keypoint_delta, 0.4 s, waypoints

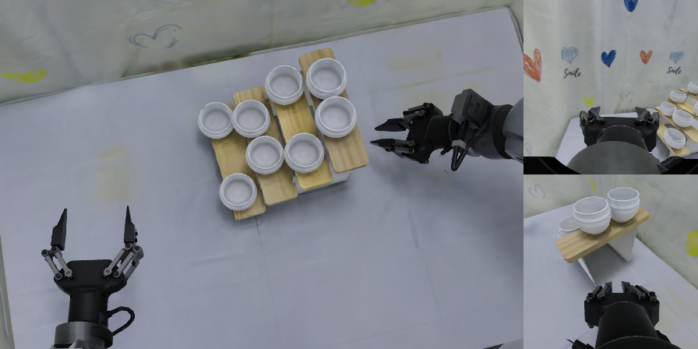R 191 1138 363, -59 78 21, 34 1 94, 25. L -232 999 207, -3 26 96, 100 -1 4, 88. Camera 1227, 0 97 25, 100 0 0

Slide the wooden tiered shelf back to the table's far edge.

R489496428499498522524500528 L486499494498499504489499497
